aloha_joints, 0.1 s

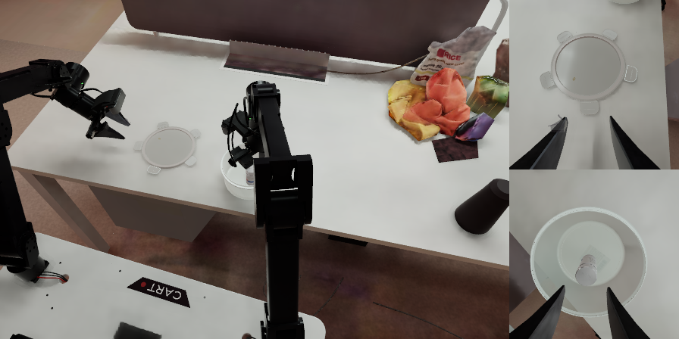R joints 24 118 105 -69 -6 -35, 396 -129 106, 8 15 -99, 84 -54 -1, 49. L joints 11 117 91 -60 40 85, 414 274 81, 15 -62 -77, -97 -26 2, 51. Camera -138 -290 832, 56 17 -81, 29 -96 0
[0.195, 2.039, 1.582, -1.048, 0.698, 1.483, 0.58, 0.415, 2.055, 1.840, -1.201, -0.100, -0.611, 0.55]

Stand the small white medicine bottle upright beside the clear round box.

[0.195, 2.035, 1.584, -1.048, 0.697, 1.483, 0.59, 0.417, 2.039, 1.843, -1.209, -0.114, -0.620, 0.54]
